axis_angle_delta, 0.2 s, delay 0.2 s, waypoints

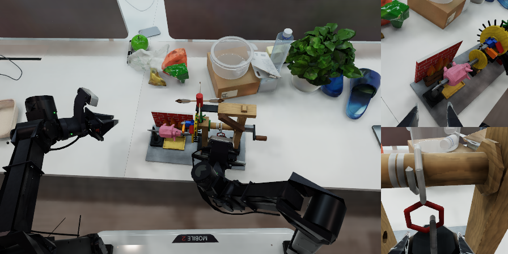R 332 -92 112, 95 -23 -21, -23 -97 -1, 39. L 352 236 244, 49 -71 -51, -70 -66 26, 25. Camera -20 -14 863, 48 3 -88, -2 -100 -4

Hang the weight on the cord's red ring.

right position: 0.6 0.4 -0.9; rotation: 0.47 0.06 0.88 1.3; gripper: 0.0
left position: -0.1 0.0 0.0; rotation: -0.09 1.00 -0.02 0.3; gripper: 2.6
